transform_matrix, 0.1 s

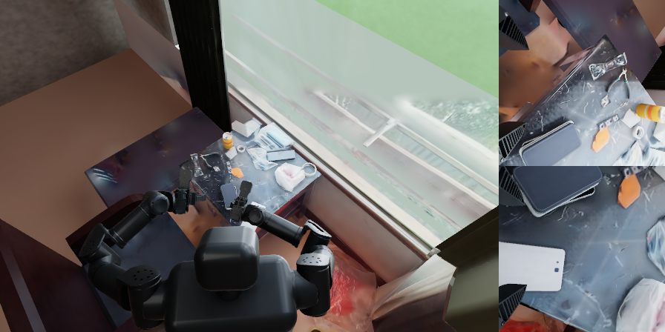R 483 -69 60, 43 -16 -89, -35 -94 0, 92. L 526 176 157, 56 -10 -82, -18 -98 0, 87. Camera -170 -42 1420, 55 -3 -83, -7 -100 0
right matrix: 0.831 -0.350 0.433 0.483 -0.309 -0.937 -0.164 -0.069 0.463 0.002 -0.886 0.060; gripper: 0.092
left matrix: 0.808 -0.180 0.560 0.526 -0.149 -0.984 -0.102 0.176 0.570 -0.001 -0.822 0.157; gripper: 0.087

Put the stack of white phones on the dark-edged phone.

right matrix: 0.799 -0.436 0.413 0.458 -0.389 -0.900 -0.197 -0.088 0.457 -0.003 -0.889 0.049; gripper: 0.093
left matrix: 0.808 -0.181 0.560 0.525 -0.149 -0.983 -0.102 0.176 0.569 -0.001 -0.822 0.157; gripper: 0.088
